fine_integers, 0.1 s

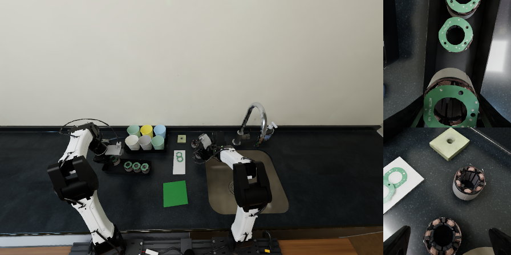R 459 -124 79, 50 49 -71, 71 -71 1, 74. L 382 365 106, 2 -21 -98, -100 4 -3, 45. Camera -42 -38 849, 66 -3 -75, -2 -100 2
45865,-12420,7938,-24662,-10328,-10159,7367,38194,36497,10574,20702,-21672,2513,4549

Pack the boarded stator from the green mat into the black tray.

45908,-12179,6875,-24551,-10318,-10001,7356,37996,35735,8699,20163,-21531,2220,2505
